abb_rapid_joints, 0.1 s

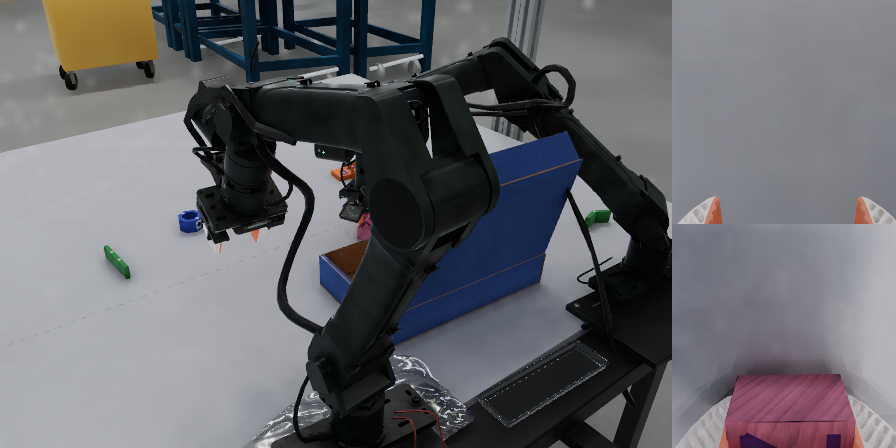R joints 36 141 115 -64 0 -82, 388 -20 15, 0 -1 -100, 89 45 -1, 40. L joints 9 67 55 -53 4 8, 271 302 173, 42 -2 -91, -5 -100 0, 53. Camera -404 589 625, 71 -48 -51, -56 -83 0
T_ROB_R: MoveAbsJ [35.9,140.9,115.3,-64.2,0.3,-82.1], vmax, fine, tool0;
T_ROB_R: g_MoveTo 40.0;
T_ROB_L: MoveAbsJ [9.2,67.4,54.9,-52.8,4.4,7.5], vmax, fine, tool0;
T_ROB_L: g_MoveTo 53.1;

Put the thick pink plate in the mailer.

T_ROB_R: MoveAbsJ [36.1,137.9,117.8,-66.7,0.5,-81.8], vmax, fine, tool0;
T_ROB_R: g_MoveTo 29.0;
T_ROB_L: g_MoveTo 53.9;
